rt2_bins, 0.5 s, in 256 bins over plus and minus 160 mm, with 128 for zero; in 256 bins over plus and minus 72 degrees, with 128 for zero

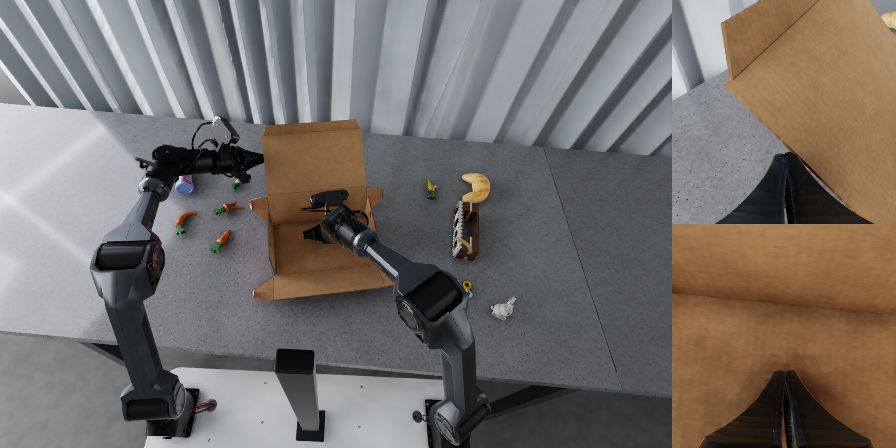R 421 -19 15, 44 13 -89, 23 -97 -3, 0. L 552 167 149, 54 -73 -41, -80 -60 0, 0. Camera -100 -31 834, 56 -1 -83, 3 -100 3

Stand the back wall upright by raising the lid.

0 129 128 128 128 128 128 255 93 122 145 129 128 129 254
